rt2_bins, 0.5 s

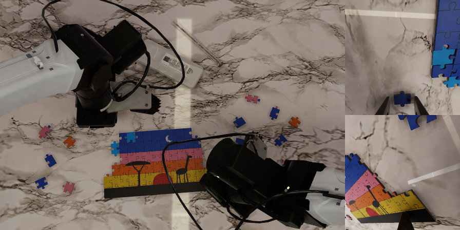R 152 -83 17, 19 44 -88, -54 -70 -47, 0. L 278 119 14, -5 0 -100, -100 -5 5, 29. Camera -2 -4 859, 32 -1 -95, 2 -100 2

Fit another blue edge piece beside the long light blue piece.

0 128 128 128 128 128 128 255 129 128 130 128 128 128 193
